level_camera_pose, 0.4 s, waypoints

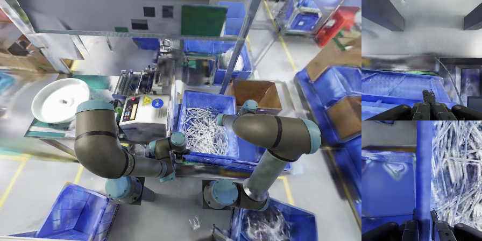R 422 1089 532, 0 100 0, -99 0 13, 16. L 12 1074 325, 6 100 3, -100 6 6, 0. Camera 1798, 1 88 48, 100 -1 0
R605772383500600500401500513016 L503768331506600503400506506000

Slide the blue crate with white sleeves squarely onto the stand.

R603772389499600501401499514000 L505768335503600504400503506000
